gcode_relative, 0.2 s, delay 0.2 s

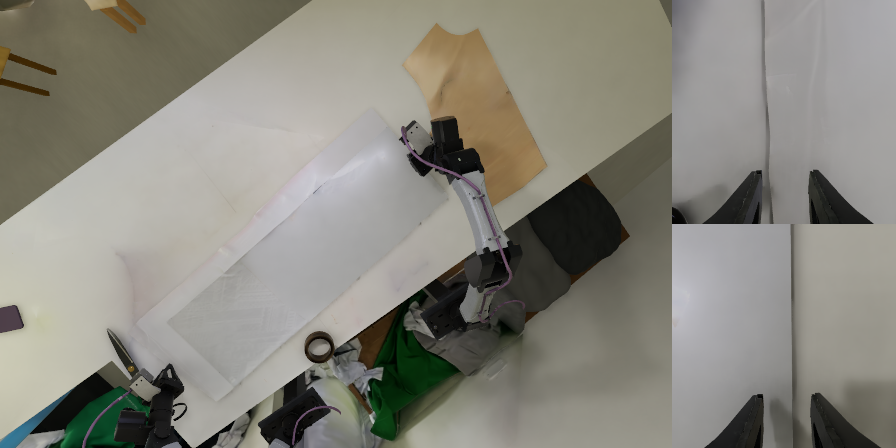R 485 -446 32, 21 14 -97, 16 -98 -11, 24. L 360 507 34, 41 -9 -91, 17 -97 17, 24. Camera 651 -161 1159, -18 1 -98, -55 -83 9

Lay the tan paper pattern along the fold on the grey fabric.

T1 G91 G1 X-20.4 Y-11.4 Z2.9 A-0.9 B3.8 C-1.7 S23.7
T2 G91 G1 X7.9 Y13.3 Z5.1 A1.3 B2.0 C-3.1 S23.8
